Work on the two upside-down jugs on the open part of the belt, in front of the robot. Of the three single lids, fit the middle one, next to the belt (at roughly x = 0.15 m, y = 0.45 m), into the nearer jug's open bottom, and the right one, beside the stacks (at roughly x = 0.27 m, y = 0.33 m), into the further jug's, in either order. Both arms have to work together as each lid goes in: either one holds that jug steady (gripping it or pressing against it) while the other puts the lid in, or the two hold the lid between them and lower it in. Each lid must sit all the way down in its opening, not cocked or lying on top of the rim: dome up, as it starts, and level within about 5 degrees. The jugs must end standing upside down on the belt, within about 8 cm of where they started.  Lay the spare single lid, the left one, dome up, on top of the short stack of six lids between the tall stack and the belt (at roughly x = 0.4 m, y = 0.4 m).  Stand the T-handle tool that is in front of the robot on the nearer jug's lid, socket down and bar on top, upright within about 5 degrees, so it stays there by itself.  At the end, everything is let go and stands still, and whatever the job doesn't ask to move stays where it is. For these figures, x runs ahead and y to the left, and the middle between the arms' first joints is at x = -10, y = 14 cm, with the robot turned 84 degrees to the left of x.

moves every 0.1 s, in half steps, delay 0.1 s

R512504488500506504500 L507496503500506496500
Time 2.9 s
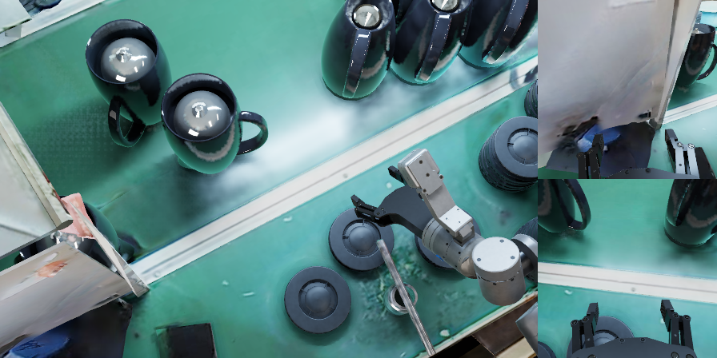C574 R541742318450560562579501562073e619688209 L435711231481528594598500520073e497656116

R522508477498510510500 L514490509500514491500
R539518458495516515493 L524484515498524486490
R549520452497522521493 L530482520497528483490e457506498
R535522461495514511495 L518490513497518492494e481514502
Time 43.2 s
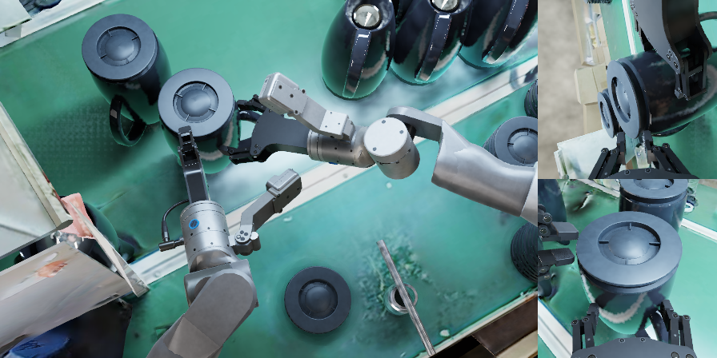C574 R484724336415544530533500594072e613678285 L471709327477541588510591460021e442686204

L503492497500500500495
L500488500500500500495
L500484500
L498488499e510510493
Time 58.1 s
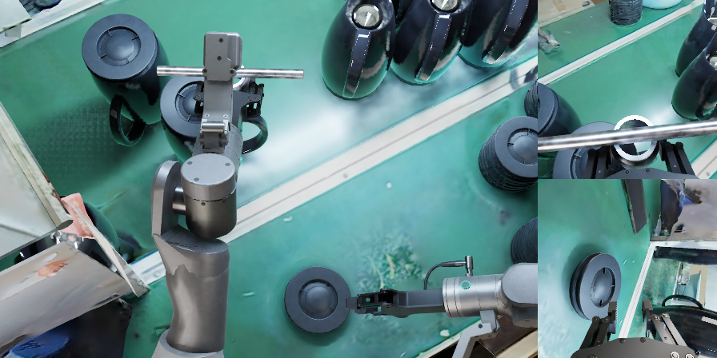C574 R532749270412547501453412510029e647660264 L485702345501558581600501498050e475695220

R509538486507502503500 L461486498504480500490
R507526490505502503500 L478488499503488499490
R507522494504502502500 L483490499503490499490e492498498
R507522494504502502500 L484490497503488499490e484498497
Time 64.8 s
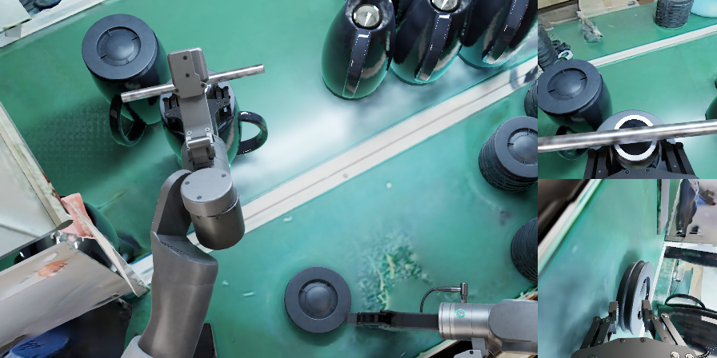C574 R534766266409542507458409503028e642674255 L474705344484555582598499519050e459691218

R488498501
R487498500
R485498500
R486498498
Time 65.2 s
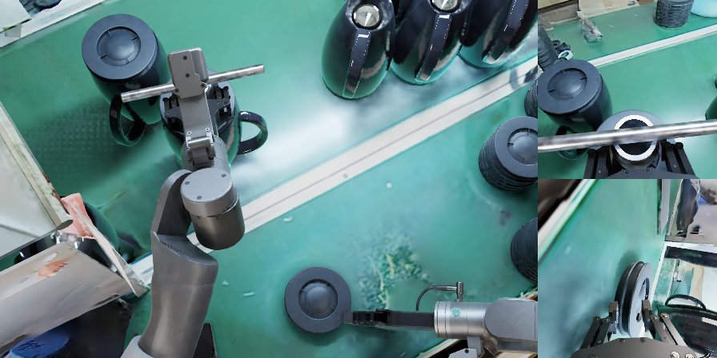C574 R532766267410542507458409503028e641674255 L474705344484555582598499519050e459691218

R488498497
R492498498499500502472
R495498497501500503472
R498500499501500503483
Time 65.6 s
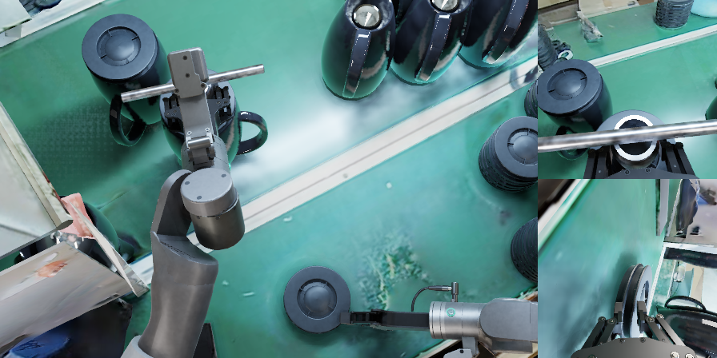C574 R530766267409542507458409503015e641675255 L474705344484555582598499519050e459691218

R498500499500500500486
R498498499500500500486
R498498499500500500486
hold
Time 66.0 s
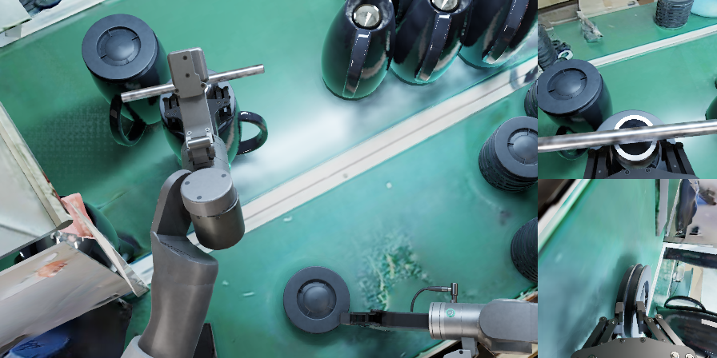C574 R530766266409542507458409503015e641675255 L474705344484555582598499519050e459691218

hold
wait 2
R506492516500506500490 L500500500500500500523
R514482533500512500490 L500500500500500500523
R522474548500522500490 L500500500500500500520
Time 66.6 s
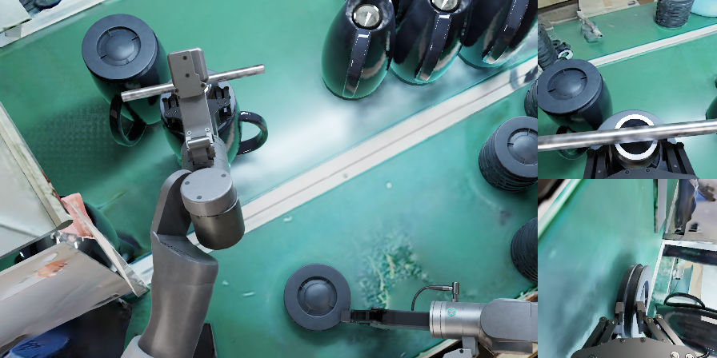C574 R531764269410541511459409505015e642674255 L474706344484555582598499520067e459691218

R526470558500528500490 L502496501502500501505
R517480534500518500490
R514482531500518500490 L503494493
R518476543500528500490 L504490486
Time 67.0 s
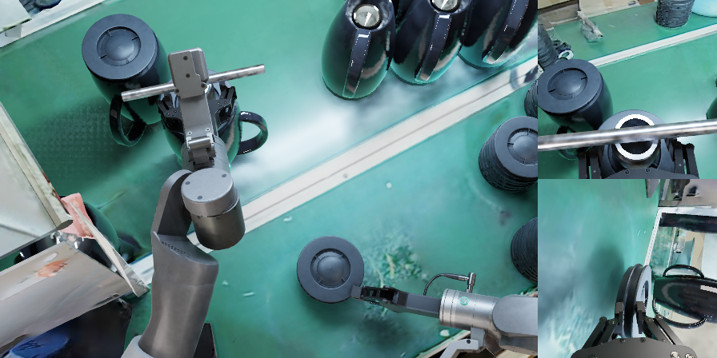C574 R535759279413541526460409512015e645670254 L474705343484554582598499519071e459691217

R518474546502532501490 L504486478e490500489
R515476540499532502490 L504482473e488502488
R510478535499532502490 L504478471
R507476532500532500490 L509480471
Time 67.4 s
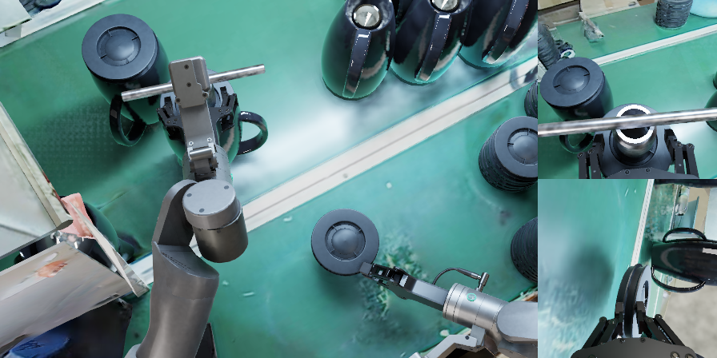C574 R538755288421541546464409520015e646669250 L475702338484555582598500519071e458692215

R507478528499534502490 L509482471
R507476528499534502490 L512484470
R507476528499532502490 L515488472502498501500
R507474528499532502490 L521492474501498503500e502504492
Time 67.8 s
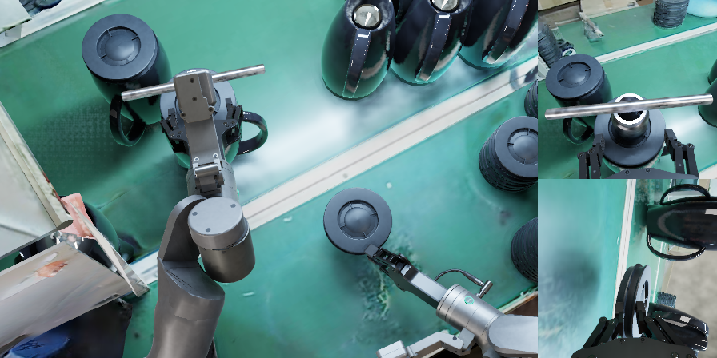C574 R541750295434540563470409528015e646671245 L477699332483554582598500520071e460694213

R511470529499534502490 L529496476501496503500e508506497
R513464530499534502490 L530494478502494505500
R520458533499532502490 L525494483503492503500
R527454537499532502490 L520494485504492502500
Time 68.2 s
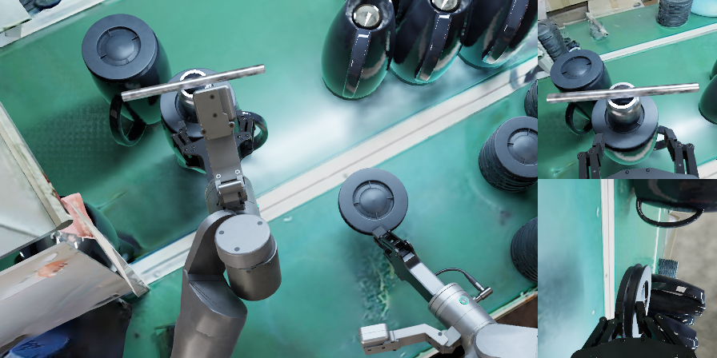C574 R544743301451541577478409534015e644674239 L482698328477553582597503525071e462695211

R539456540502532501490 L510492487504490502500
R543458540502532501490 L505490489504490502500
R527476523499520502490 L504492495503494499500
R530482525499520502490e493506464 L500490496504494500500
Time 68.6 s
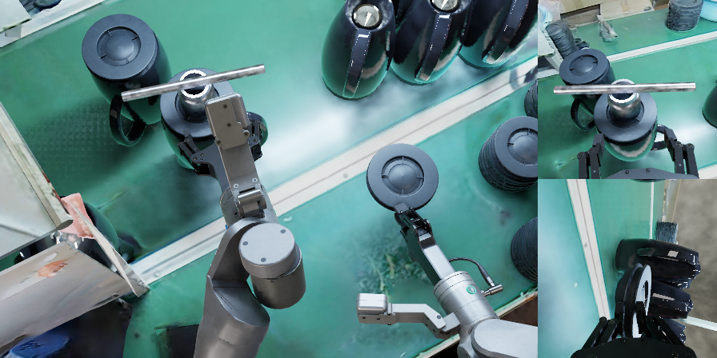C574 R551736308467540586485408537015e643675235 L483697326472551581595503531071e466697211

R550482534500526500490e490506454 L496488494506492501500e524510491
R539484525502520501490 L500492496504496500500e526512492
R540490523502520501490 L500496496505498498500
R555492530500528500490 L493492497509498500500
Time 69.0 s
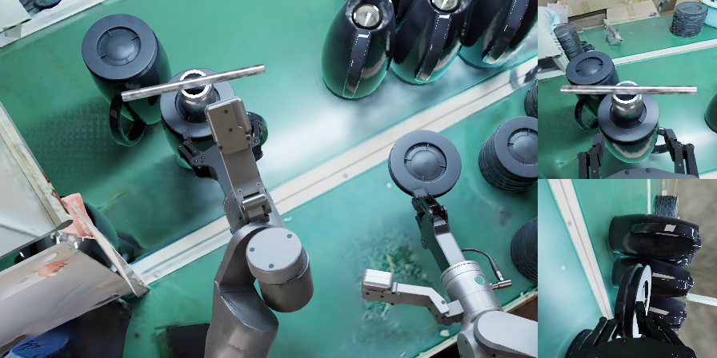C574 R559733313480540590491408539014e642676229 L482695325468548582594502535071e469698210

R540492523500520500490 L495496497506498501500
R541496521500520500490e479512455 L495500497504504500500
R557502529500526500490e469518444 L494498499507508499500e487504476
R545504521500520500490 L492498498504504500500e498506481
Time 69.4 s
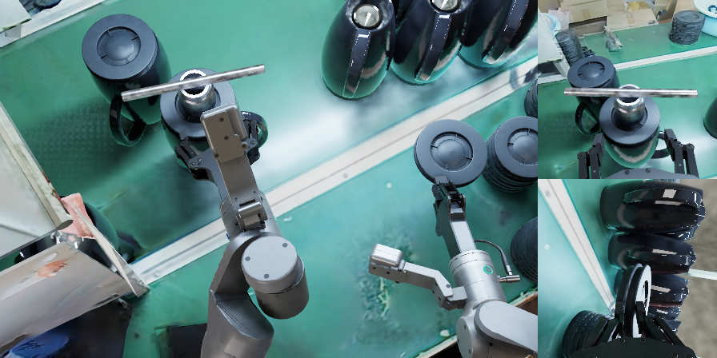C574 R569732319496540592498408540014e638678223 L481694325470543585595501532071e467699207

R546506519500520500490 L493500497499504497500
R559510525500528500490 L495498497498510499500
R544506520500520500490e466518464 L492496498499506502500
R543506522502520501490e458522461 L492496498497506501500
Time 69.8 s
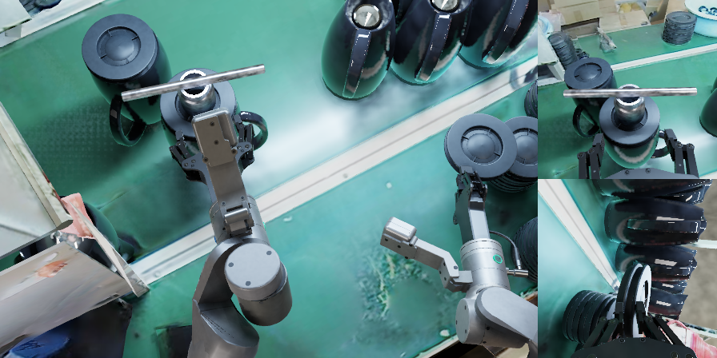C574 R578733323508540591504408539014e633681218 L479694324474545586596500529071e465699205

R562514522500528500490 L495496497496508500500
R547510517501520498490 L492494498
R536508517500518500490e459520479 L494494499497504501500
R541512517500520500490e450524475 L496496498496506500500
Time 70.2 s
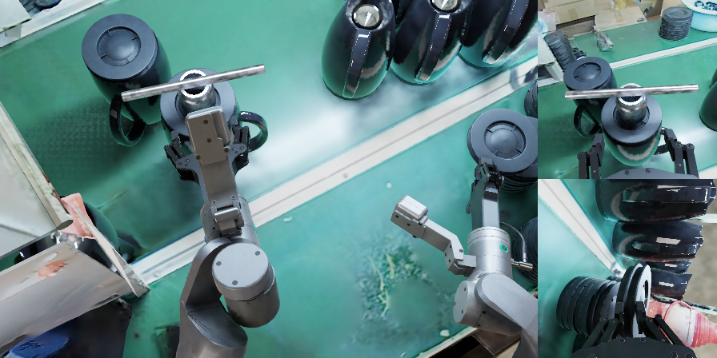C574 R587735326522540589509408539014e627685213 L479694324478547585597501524071e463698205

R544514518500520500490 L494494499497506501500
R530508512500512500490 L496494500
R524506509500510500490e465514484 L496496500497502501500
R523508508500512500490e458514481 L498496499
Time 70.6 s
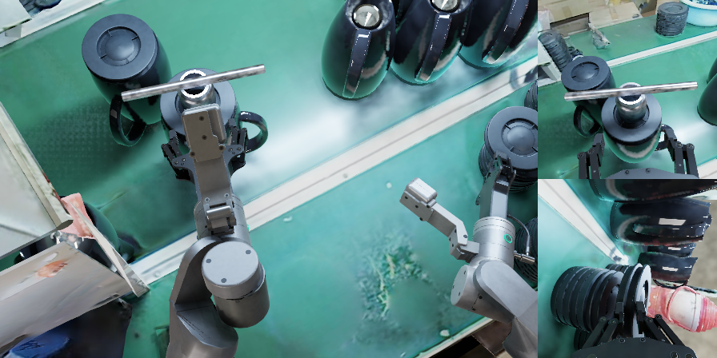C574 R593737329530539587513408537014e620688211 L478694323481549585598502521071e461697205

R523510506500512500490 L496494498500502500500e480490506
R519506507500508500490 Le476488504
R515504505501506498490 L494496499499502502500
R512504503e477506492
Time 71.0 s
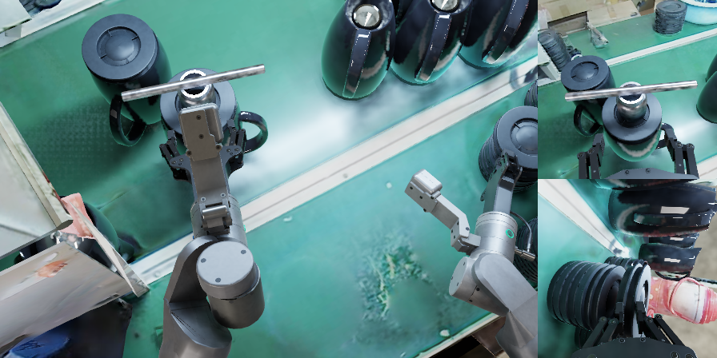C574 R596738330535539585515408536014e615690209 L478693323482550585598502520071e459696205

R512504503500506500490e474506490 L498498499497502501500
R516506503499508502490
R514504504500506500490
R508504502 Le486490507
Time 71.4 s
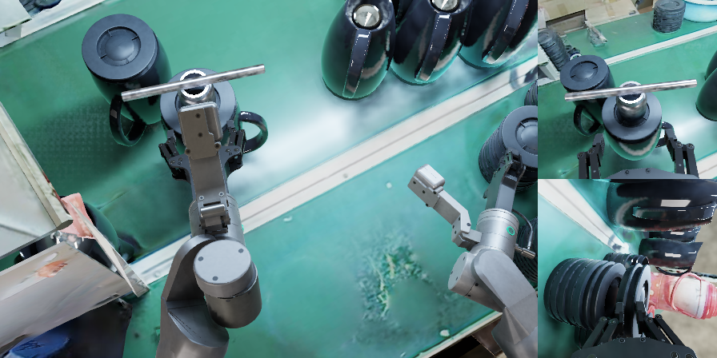C574 R598739331538539584517408536014e612691209 L478693323482550585598502519071e458696206

R504502500 Le486492507
hold
hold
hold
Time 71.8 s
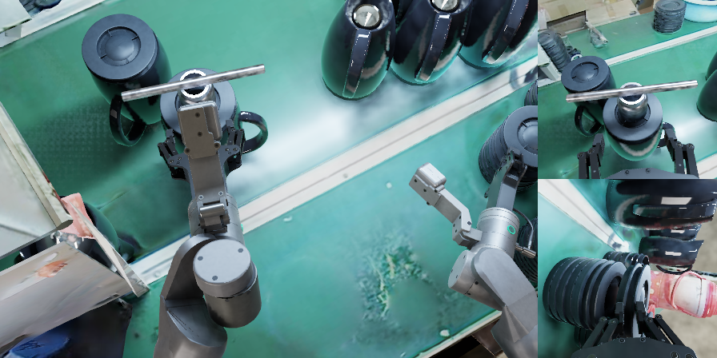C574 R599739331539539583517408536014e612692209 L478693323482550585598503519071e457695206

hold
hold
hold
hold
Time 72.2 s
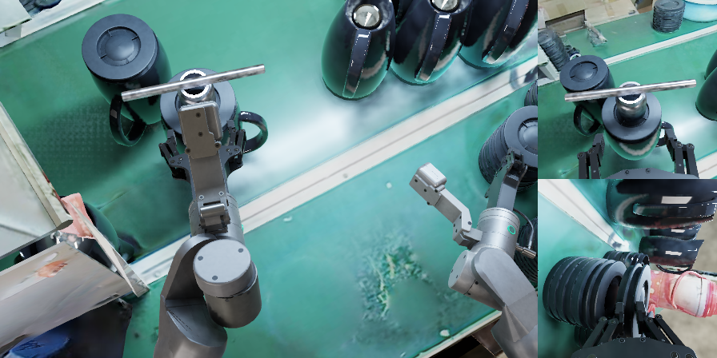C574 R599739331539539583517408536014e611692209 L478693323483551584598502519071e457695206

R496506500
R492510498
R492508498
R494508499
R495512502
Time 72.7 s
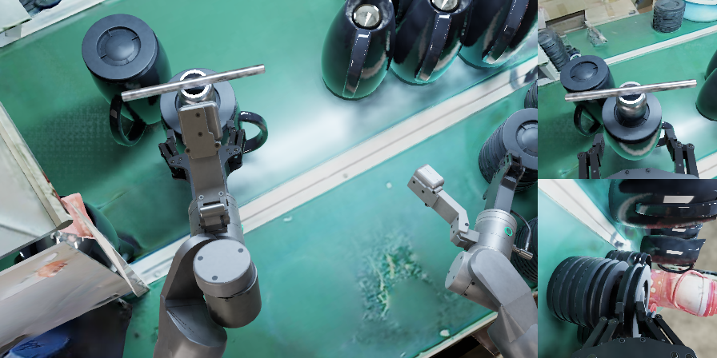C574 R598741330539539583517408536014e610692209 L478693323483551584598502519071e456695206

R497512501
R499508502
R499506502
R497506501
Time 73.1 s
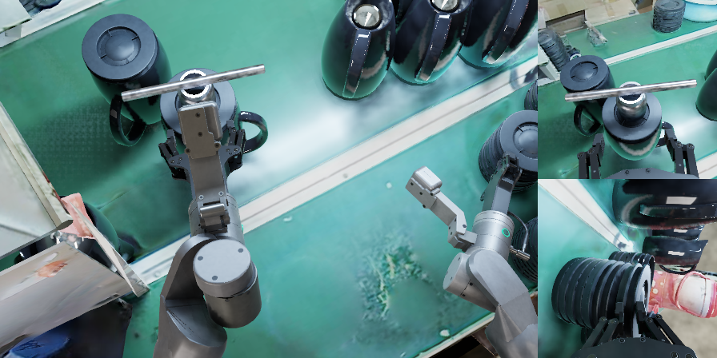C574 R598743330539539583517408536014e609692209 L478693323483551584598502519071e456695206

R497508501
R499508502
R499506502
R498508499
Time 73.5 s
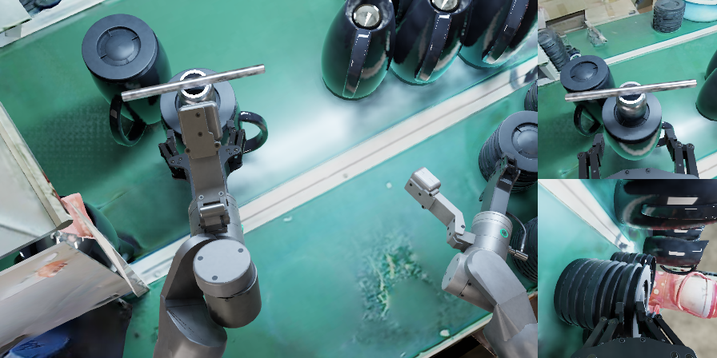C574 R598744331539539583516408535014e609693209 L478693323483551584598502519071e456695206

R498510499
R500500500
R500500500500500500490
hold
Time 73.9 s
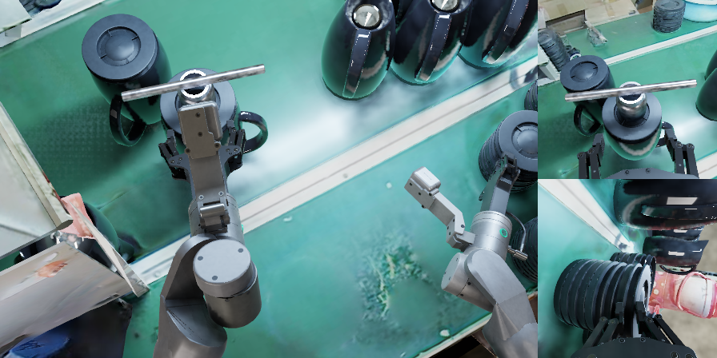C574 R598744331539539583516408535014e608693209 L478693323483551584598502519071e456695206

hold
hold
R498502499500500500514
hold
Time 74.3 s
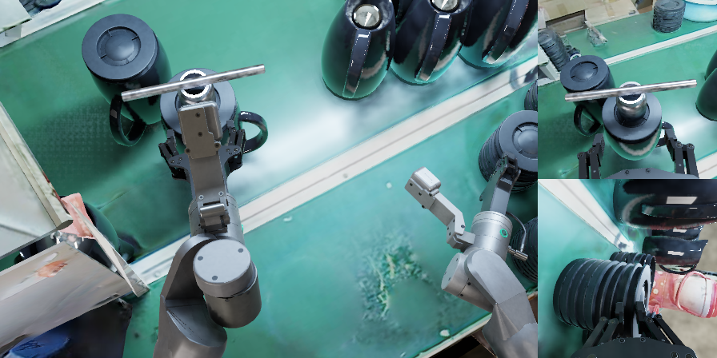C574 R598744331539538583516408535015e608693209 L478693323483551584598502519071e456695206

R498500499500500500505
R499496502
R497494497
R493494490
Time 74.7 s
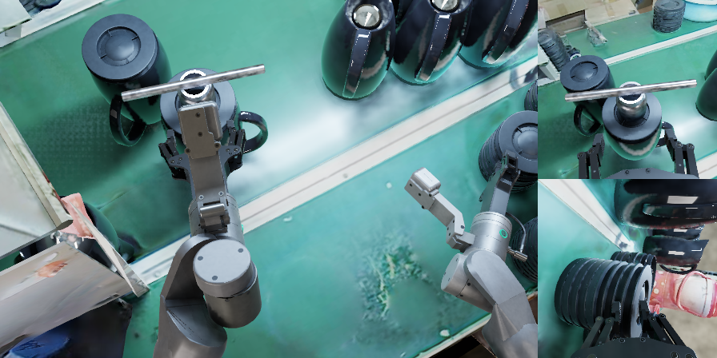C574 R598744330539538583516408535021e608693208 L478693323483551584598502519071e456695206

R492492483500500500507
R490488478500500500507
R486478469500500500505
R481470460
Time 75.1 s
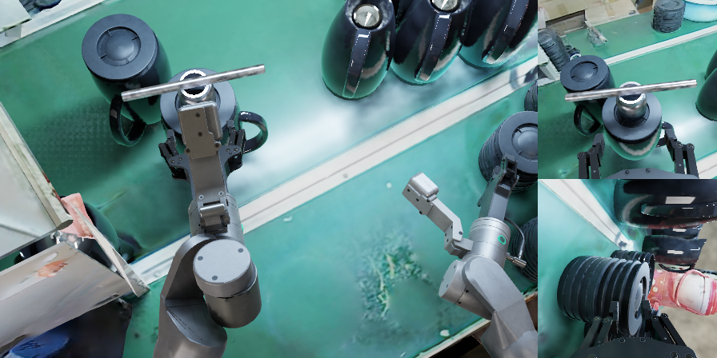C574 R596741326540538584516408535027e609691205 L478693323483551584598502519071e456695206

R477460450
R475454444
R484472464
R493492486
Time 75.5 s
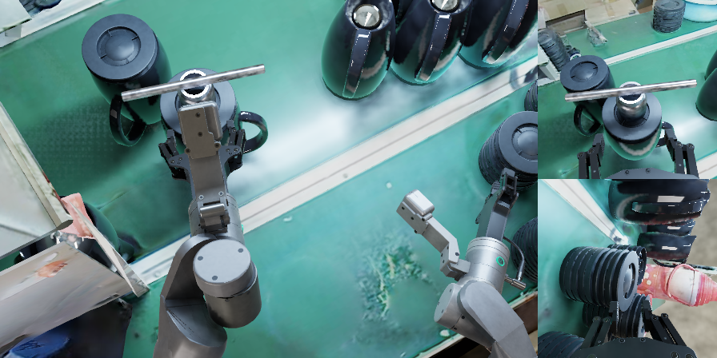C574 R592734318539538584516408535027e610687200 L478693323483551584598502519071e456695206

hold
hold
hold
hold
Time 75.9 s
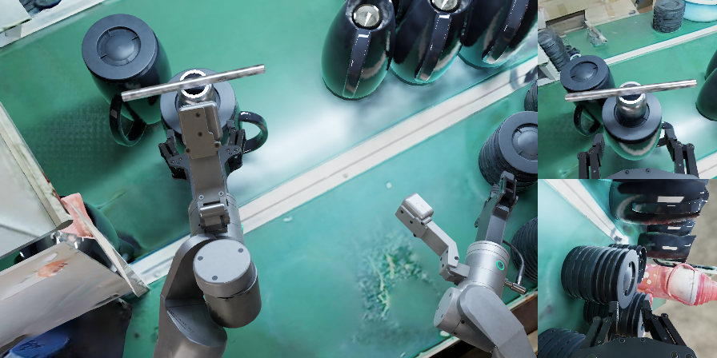C574 R592734317539539583516408535027e610687199 L478693323483551584598502519071e456695206

hold
hold
hold
hold
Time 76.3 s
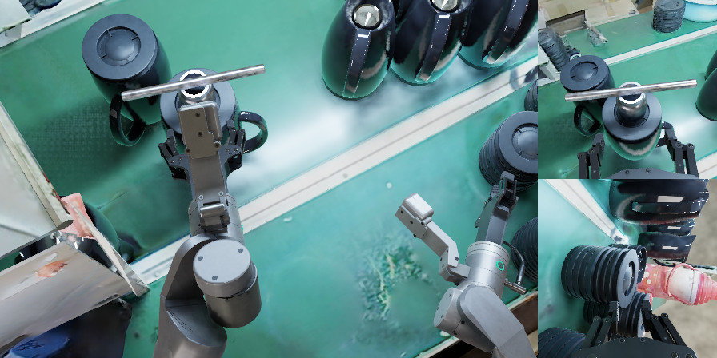C574 R592734317539539583516408535027e610687199 L478693323483551584598502519071e456695206

hold
hold
hold
hold
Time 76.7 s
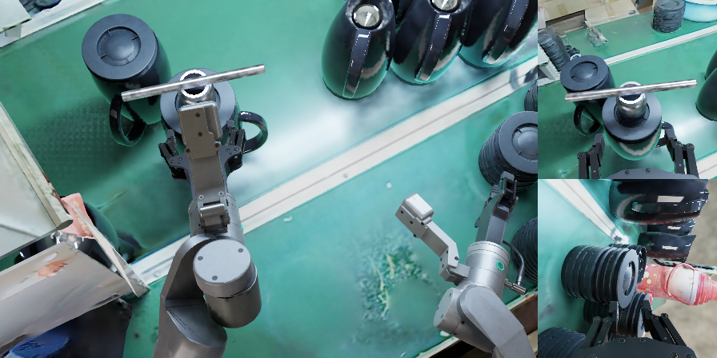C574 R592734317539539583516408535027e610687199 L478693323483551584598502519071e456695206

done
